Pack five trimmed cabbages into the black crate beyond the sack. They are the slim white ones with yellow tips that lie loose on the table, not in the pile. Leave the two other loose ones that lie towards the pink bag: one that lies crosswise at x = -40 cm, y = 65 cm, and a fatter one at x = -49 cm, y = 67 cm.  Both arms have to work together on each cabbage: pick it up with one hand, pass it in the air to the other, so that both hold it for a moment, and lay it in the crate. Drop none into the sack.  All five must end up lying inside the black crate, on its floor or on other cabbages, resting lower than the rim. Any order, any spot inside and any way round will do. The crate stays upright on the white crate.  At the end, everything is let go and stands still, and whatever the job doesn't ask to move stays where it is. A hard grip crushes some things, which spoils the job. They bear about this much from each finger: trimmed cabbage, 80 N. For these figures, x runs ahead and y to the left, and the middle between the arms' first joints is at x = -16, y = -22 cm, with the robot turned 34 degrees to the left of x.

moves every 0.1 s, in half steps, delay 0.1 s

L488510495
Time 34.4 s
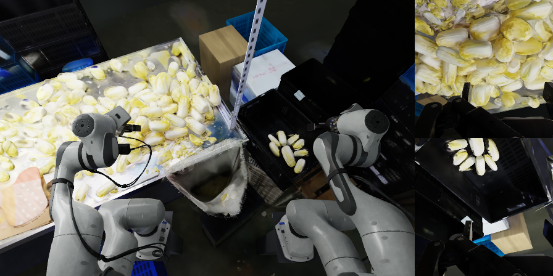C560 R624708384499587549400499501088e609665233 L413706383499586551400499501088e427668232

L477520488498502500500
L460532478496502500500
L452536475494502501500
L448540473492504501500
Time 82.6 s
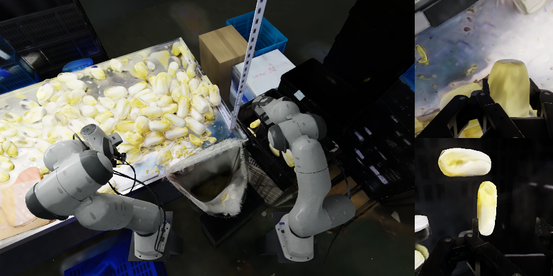C560 R588817471476591534449459575072e590684364 L377782377503600500400503505047e412640296

R481452448505492507500 L533472513499502494490
R481450448507492507500 L539478514499502492490
R481452446505494509500 L539486512499500492490
R481452448505494509500 L541488516499502492490
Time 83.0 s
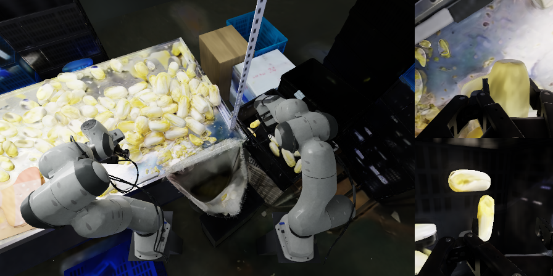C560 R584808460470589535447454571072e593672357 L384777379508600499401508506047e411640291

R481450450507492509500 L543494516499502492490
R479450448507490509500 L543496516497502490490
R481452448507490511500 L541498516499502490490
R479452448507490511500 L540500518499502490490
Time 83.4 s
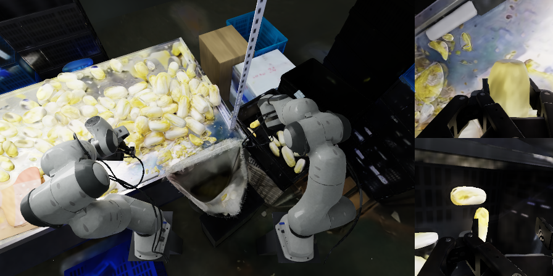C560 R580798450462585537446448566072e597662349 L394776382515599498401515508047e411640292

R481452448507490511500 L541502516499502490490
R479450448507490511500 L541502516497502490490
R479450448507490511500 L540500518497502490490
R481452448507490511500 L540500518499502490490
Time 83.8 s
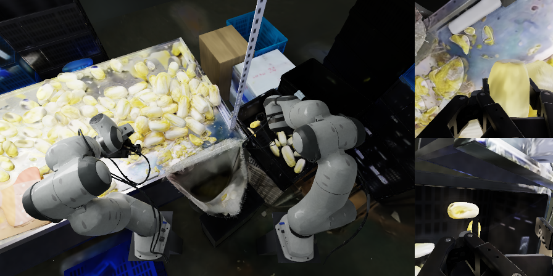C560 R575789439454580538445441559072e600653339 L403776385522597496403522509047e411640295

R481452448507490511500 L541500516499502488490
R481452448509490511500 L541500516499502488490
R479452448509490511500 L540500518497504488490
R479454446507490513500 L542502518497504490490
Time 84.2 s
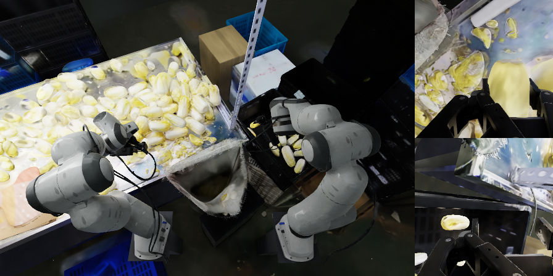C560 R571780428445575538445434551072e603647328 L412776388530595495405531510047e413640300

R477460444507488513500 L540502518499502490490
R477464442509488511500 L540500518499502488490
R472476441509490511500 L541500516499502488490
R463482442509490511500 L540500518497502488490
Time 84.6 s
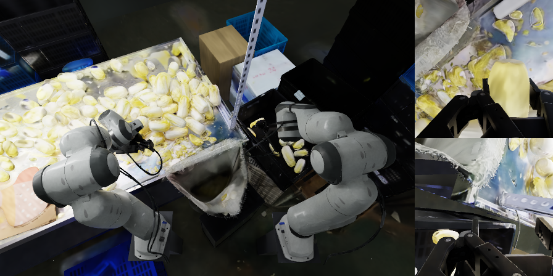C560 R566773416436568536447427543072e605642318 L421776390538592493409539511047e416640305

R448490457509490513500 L542502518499502488490
R439488470509490513500 L540500518499504488490
R431488485509490511500 L540500518499502490490
R433490490507490511500 L540500518497502490490
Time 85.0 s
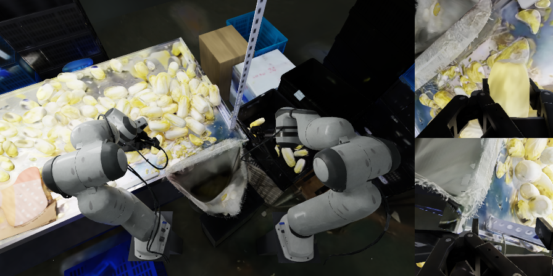C560 R554771409428560534450421535072e605641315 L430777393546589492412547512047e420641311

R432490495507490511500 L540502518499502488490
R432490499509490511500 L542502518499502488490
R429490503509490511500 L542500518499502490490
R429490505507490511500 L542500518499504490490
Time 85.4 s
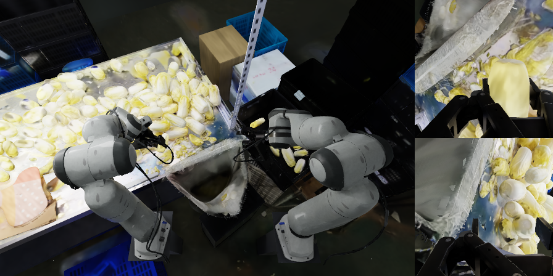C560 R539769407421553531454415527072e602643318 L439777396553584490417554513047e425642316

R431492509507492509500 L542500518499504490490
R431490509507492509500 L542502518499502490490
R429490507507492511500 L542500518499502490490
R431490509507492511500 L542500518499502490490
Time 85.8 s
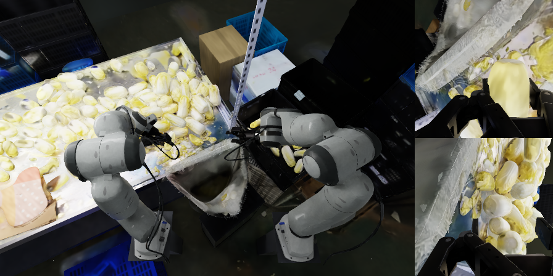C560 R524768408416546527458412520072e598645323 L449777399559580488421560514047e431643321

R433492510507492509500 L542502518499502490490
R429490507507492509500 L542502518499502490490
R429488507507492509500 L543500516499502490490
R433490508505494509500 L543498516499502492490
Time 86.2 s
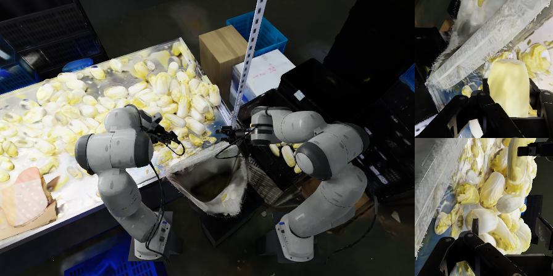C560 R509766409411540524462408513072e594648328 L458777402564575486426566514047e435645325

R433494510505494509500 L543496512501502492490
R429494511507494507500 L543496508501502492490
R428502513505494507500 L544492504499500492490
R430506515504496504500 L544490502499500494490
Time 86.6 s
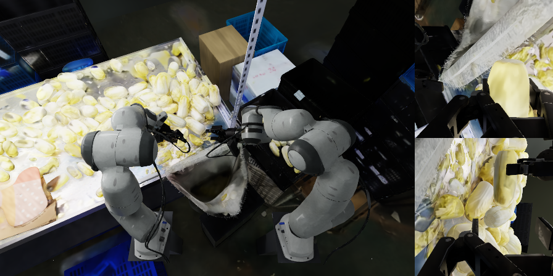C560 R495766410408534520467406509072e589652333 L467775403569571485430570514047e438646327

R438508514 L540492502500502496490
R461502510502500502500 L526494502
R469502509 L518492502
R475506512 L518490500
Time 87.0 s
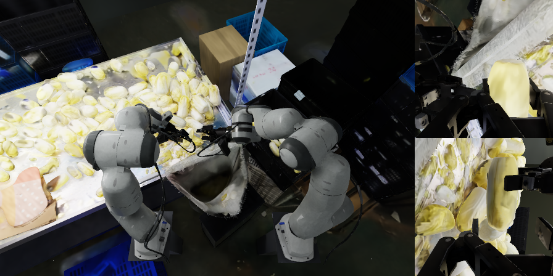C560 R486768412408533519468406508072e585656338 L473774403570570485432572515047e439646326

R467508511 L520492496
R473506507 L516496498
R481500508 L512496499
R485500507 L510494501
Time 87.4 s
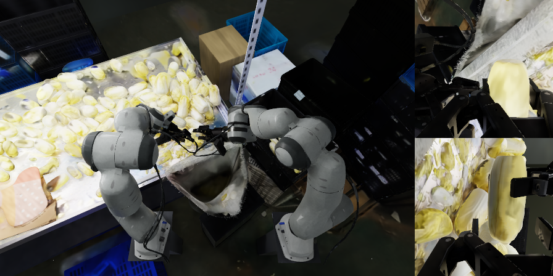C560 R480770413408533519468406508072e582659340 L477773402570570485432572515047e438645325

R483500506 L510496499
R483500504 L510498499
R485500507 L510496499
R487500507 L508496501
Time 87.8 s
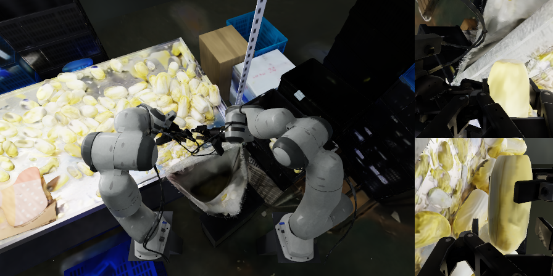C560 R477771414408533519468406508072e581660341 L479772402570570485432572515047e438645324

R491498505 L504496500
R496496502
R500496502
R500496502
